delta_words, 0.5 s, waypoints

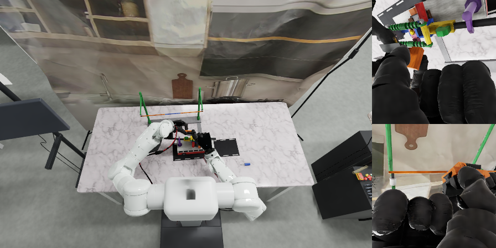R 18 1125 619, -80 26 55, -8 85 -52, 20, tips 5 -146 196, -5 -162 186, -12 -132 120, 20 -127 119, 24 -145 107. L -21 1127 629, 77 58 -28, -7 50 86, 15, tips -7 146 205, -3 162 190, -15 134 118, 3 130 110, 11 131 104. Camera 1382, -2 85 52, 100 2 0

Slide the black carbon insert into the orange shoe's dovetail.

R right 0 close 20t500500500i500500500r500500500 L left 12 up 3 away 1 tipaway 0 open 18t493492504i495508505r500500500
